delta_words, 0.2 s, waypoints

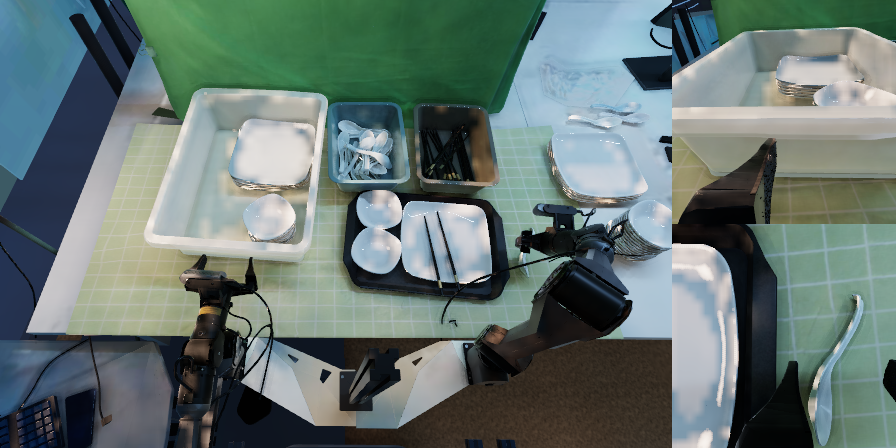R 513 851 401, 1 91 41, 100 2 -8, 70. L -246 786 323, 3 24 97, 100 5 -4, 100. Camera 925, 0 88 47, 100 0 0

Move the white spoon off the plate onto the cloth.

R right 1 down 5 tipnear 1 cw 3 close 8 L right 0
